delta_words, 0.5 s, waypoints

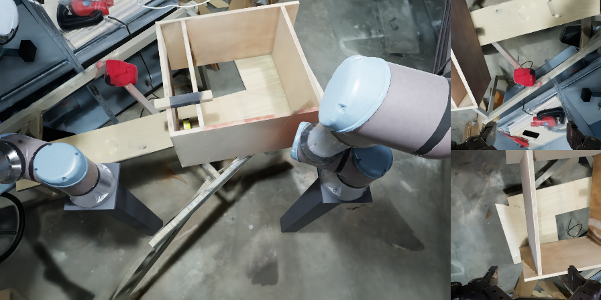R 359 581 773, -15 94 30, -99 -13 -7, 88. L -514 537 650, -3 88 47, -100 -1 -4, 87. Camera 1149, 0 92 40, 100 0 0

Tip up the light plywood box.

R left 203 down 104 away 60 tipnear 11 ccw 4 tipright 1
